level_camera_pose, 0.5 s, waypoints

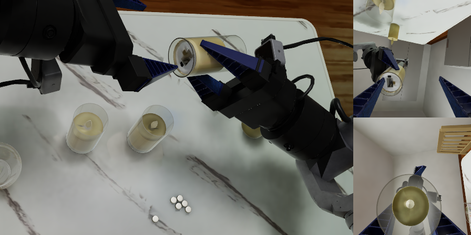R 195 491 285, -89 -23 40, -26 96 -4, 51. L 139 499 306, 84 49 25, -38 17 91, 103. Camera 716, 30 89 35, 95 -32 0
R549623321411477540474596496051 L535625327584549525462517591103

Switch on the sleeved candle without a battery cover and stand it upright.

R549623321411477540474596496008 L538626327584549525463517591103
